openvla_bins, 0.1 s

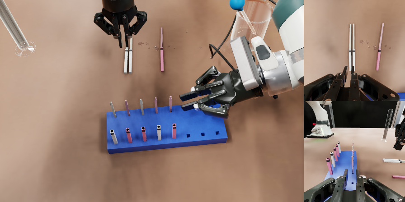R 82 2 746, -90 29 31, -9 -84 53, 22. L -74 -157 837, 5 63 77, 100 -3 -4, 13. Camera 706, -5 -52 -85

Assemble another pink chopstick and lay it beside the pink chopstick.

128 128 128 128 128 128 64 132 132 110 142 127 127 63
